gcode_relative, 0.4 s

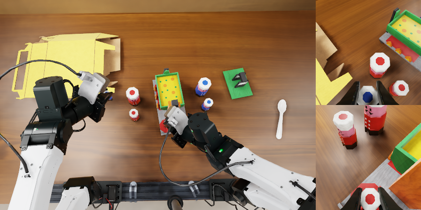R 225 -13 78, 48 63 -61, 79 -61 0, 19. L 295 180 194, 62 -48 -62, -61 -79 0, 19. Camera 61 29 791, 31 -1 -95, -2 -100 0

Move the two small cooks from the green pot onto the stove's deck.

T1 G91 G1 X0.9 Y-0.7 Z0.4 A0.0 B-0.2 C0.1 S34.0
T2 G91 G1 X0.0 Y0.0 Z0.0 A0.0 B0.0 C0.0 S6.7
